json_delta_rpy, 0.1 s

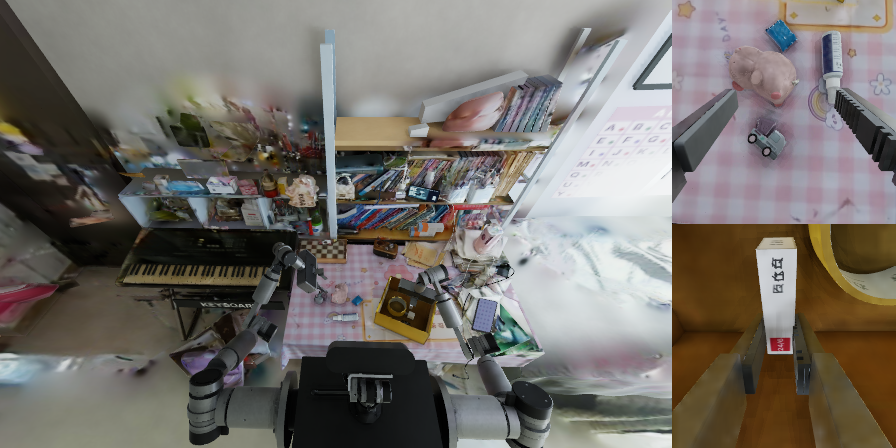R 512 -280 49, 24 -10 -97, 39 92 0, 14. L 498 135 187, 5 -50 -87, -100 -9 -1, 61. Camera -112 44 1203, 70 4 -72, 4 -100 -2

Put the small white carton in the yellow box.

{"right": {"position": {"x": -0.1, "y": 0.4, "z": -2.2}, "grip": 0.00}}
